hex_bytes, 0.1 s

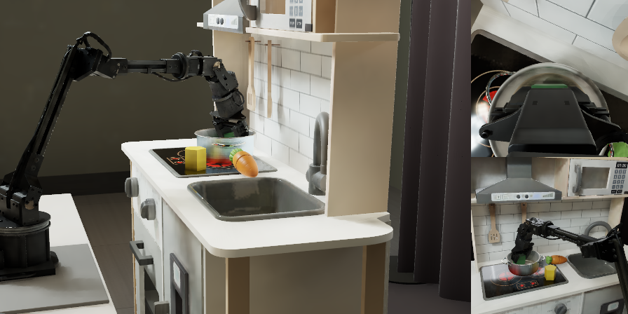R -3 262 1491, 27 92 27, 67 2 -74, 37. Camera 305, 0 20 98, 100 0 0

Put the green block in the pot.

8018057FE800800800000
